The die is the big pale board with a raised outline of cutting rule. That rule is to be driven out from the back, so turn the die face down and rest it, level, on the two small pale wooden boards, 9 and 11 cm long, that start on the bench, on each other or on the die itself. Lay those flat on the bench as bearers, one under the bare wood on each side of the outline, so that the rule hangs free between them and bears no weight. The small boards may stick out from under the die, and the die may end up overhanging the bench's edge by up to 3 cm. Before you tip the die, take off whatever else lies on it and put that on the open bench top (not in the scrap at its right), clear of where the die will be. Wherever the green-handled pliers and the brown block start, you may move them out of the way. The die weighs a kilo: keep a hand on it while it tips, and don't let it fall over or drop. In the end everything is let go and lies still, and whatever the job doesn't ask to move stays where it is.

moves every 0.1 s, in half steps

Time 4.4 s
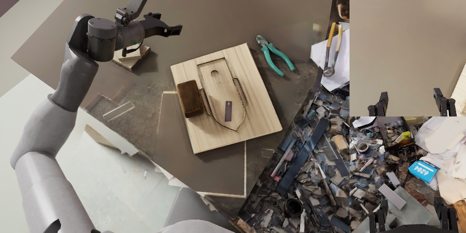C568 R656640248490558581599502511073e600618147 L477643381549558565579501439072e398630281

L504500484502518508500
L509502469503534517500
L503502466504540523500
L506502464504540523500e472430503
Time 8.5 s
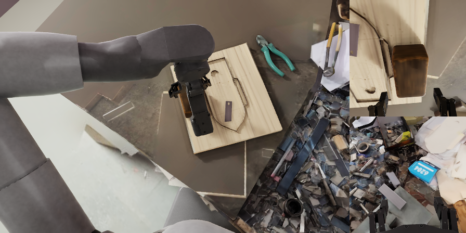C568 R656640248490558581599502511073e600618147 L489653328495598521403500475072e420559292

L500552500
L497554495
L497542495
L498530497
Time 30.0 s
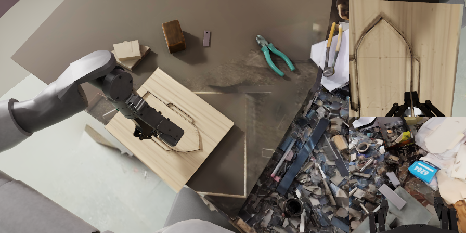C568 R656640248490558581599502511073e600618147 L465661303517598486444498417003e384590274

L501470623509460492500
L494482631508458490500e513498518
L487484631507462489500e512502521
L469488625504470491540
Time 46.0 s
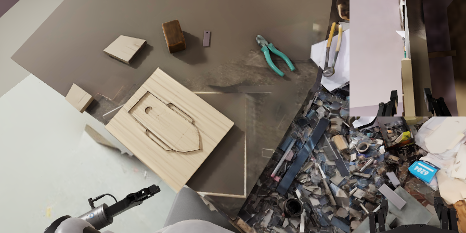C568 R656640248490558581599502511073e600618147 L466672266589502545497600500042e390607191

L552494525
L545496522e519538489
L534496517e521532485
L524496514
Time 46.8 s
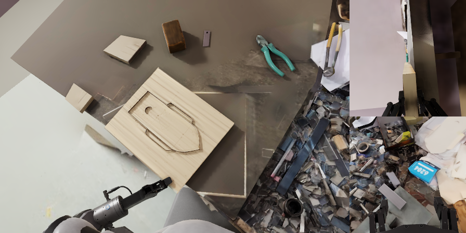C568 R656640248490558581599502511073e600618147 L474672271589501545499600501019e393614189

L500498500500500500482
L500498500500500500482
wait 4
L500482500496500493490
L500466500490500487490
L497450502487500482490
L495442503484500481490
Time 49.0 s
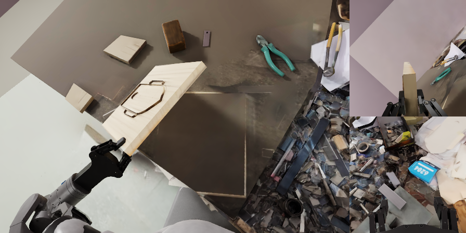C568 R656640248490558581599502511073e600618147 L457622286579471554557567452019e397600182

L465462528485502483490
L464462530484500481490e500506500
L458464534483500480490
L452464540481500476490
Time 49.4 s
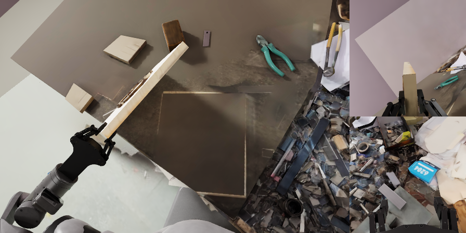C568 R656640248490558581599502511073e600618147 L448615293574467559566550444019e396601183

L442464548479500473490
L438466553478500471490e482510517
L433474556475500470490e478512522
L431478557475500470490
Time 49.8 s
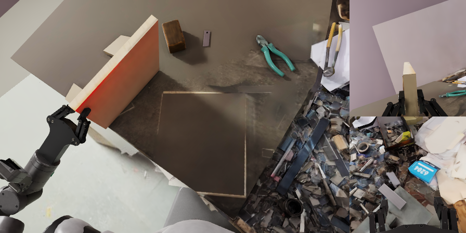C568 R656640248490558581599502511073e600618147 L434609304565462566575523438019e393602187

L431486560477502472490
L431492560475502470490e487544522
L429498561475500470490e496564514
L427496557479498468490
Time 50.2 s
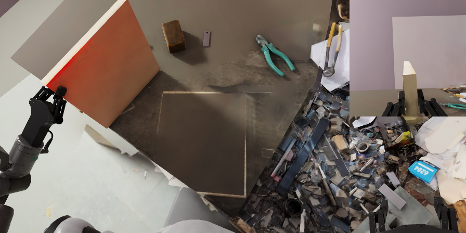C568 R656640248490558581599502511073e600618147 L420608317556462573577493437019e390608192

L426502560477500469490
L426508560477500469490e490550529
L430518558477500469490e496566528
L428522559479498468490
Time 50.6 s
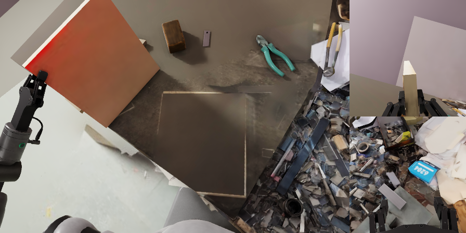C568 R656640248490558581599502511073e600618147 L405612329547464580572464441019e387615198

L430528558476498468490
L430534555476500468490e487530540
L434544550477500469490e490534538
L437548551477498469490
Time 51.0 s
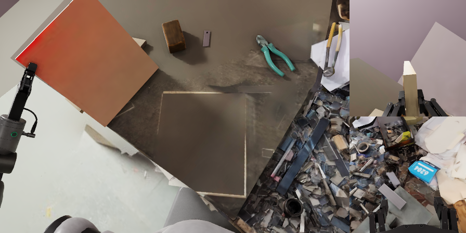C568 R656640248490558581599502511073e600618147 L391621340539470587561438451019e384620206

L441554549476498468490
L443560545476498468490
L447568540476500468490
L451572538476500468490
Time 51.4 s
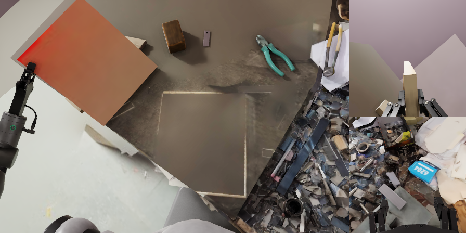C568 R656640248490558581599502511073e600618147 L380635348533479592544417465019e381622214

L457578533476500468490e498528540
L462580530478498467490e503534540
L469578526479498468490
L475572524481500472490
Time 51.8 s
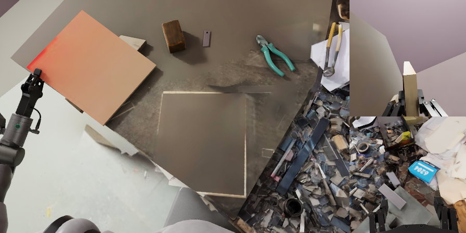C568 R656640248490558581599502511073e600618147 L373653353528488595523404482019e381627221

L482554517484500477490
L489538513486500480490e514534512
L492526510487500482490e519538505
L492522507491498485490
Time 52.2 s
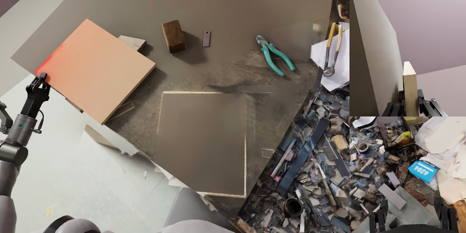C568 R656640248490558581599502511073e600618147 L372661355527496596509401493019e383632224

L493516504493498488490
L495516503494500490490
L495514503495500491490e518532503
L495512503495500491490e523540500
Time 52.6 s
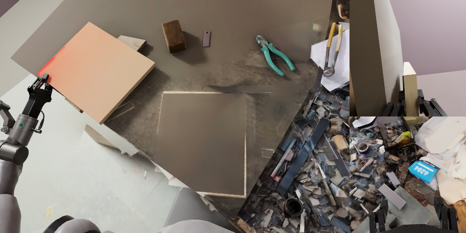C568 R656640248490558581599502511073e600618147 L371664356528498596503400497019e384635225

L496508500497498495490
L498508501
L500508500
L499508498
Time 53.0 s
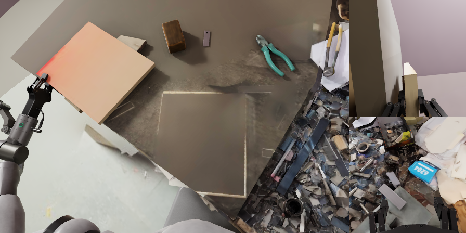C568 R656640248490558581599502511073e600618147 L371664356527498596501400498019e386638225

L499508498
L499508498
L499508498
L499508498
L496508498
L494508494
L493508492
L492510491e516522495
L494508494e517522497
L494506497
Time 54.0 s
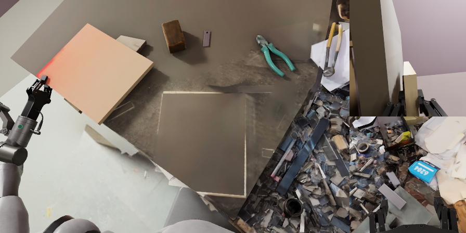C568 R656640248490558581599502511073e600618147 L370665355527499596502400499019e388640225

L497504499
hold
hold
L498500501500500500514
L498500501500500500510
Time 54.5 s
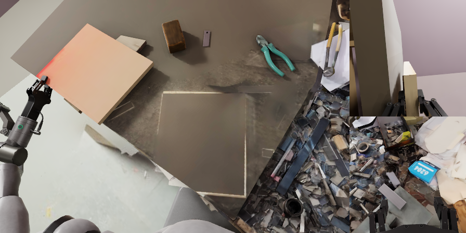C568 R656640248490558581599502511073e600618147 L370666355527499596501400499024e388640225

L498500492500500500508
L498498485e512512488
L493500469e516514479
L487496461
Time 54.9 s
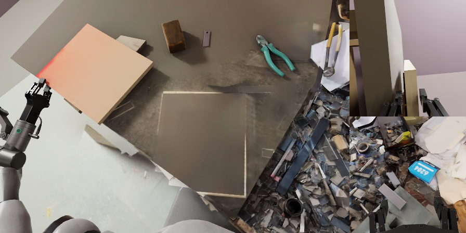C568 R656640248490558581599502511073e600618147 L369666350527499596501400499028e390642222

L484498445
L481500432
L482502438
L486500448
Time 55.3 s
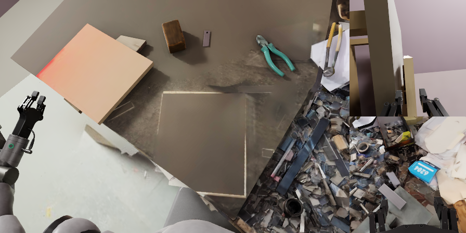C568 R656640248490558581599502511073e600618147 L365666339527499596501400499028e391640215

L493498472
L498500489
hold
hold
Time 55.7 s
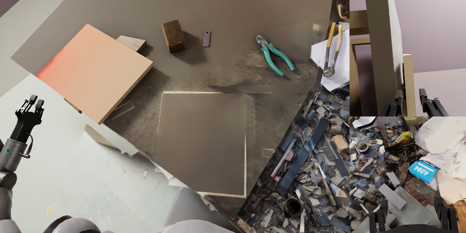C568 R656640248490558581599502511073e600618147 L365666337527499596501400499028e391639213

hold
hold
hold
hold
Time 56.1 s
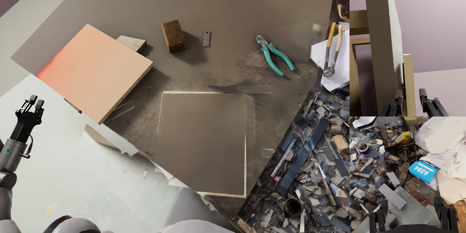C568 R656640248490558581599502511073e600618147 L365666337527499596501400499028e391639213

hold
hold
hold
hold
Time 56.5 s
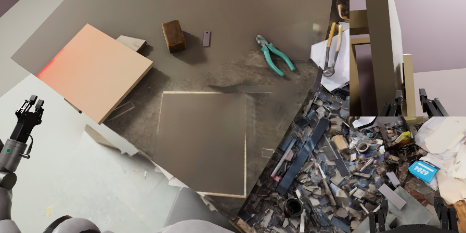C568 R656640248490558581599502511073e600618147 L365666336527499596501400499028e391639213

hold
hold
hold
hold
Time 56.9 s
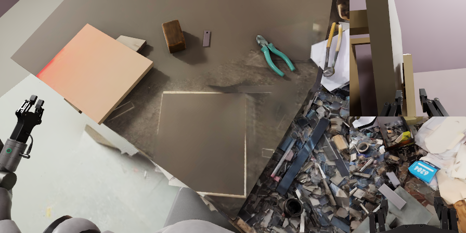C568 R656640248490558581599502511073e600618147 L365666336527499596501400499028e391639213

done
